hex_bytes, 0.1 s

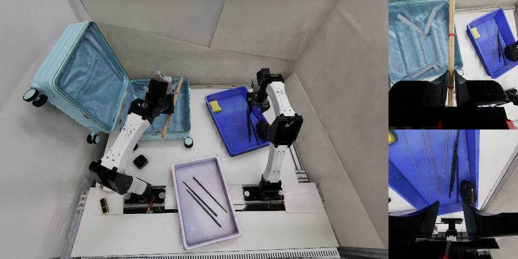R 351 790 597, -1 98 18, 100 0 4, 62. L -110 640 513, 20 63 75, 98 -10 -18, 14. Camera 946, 0 86 52, 100 0 0

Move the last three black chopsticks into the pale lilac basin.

80981E8868087E37FB653800800800800800800FFF
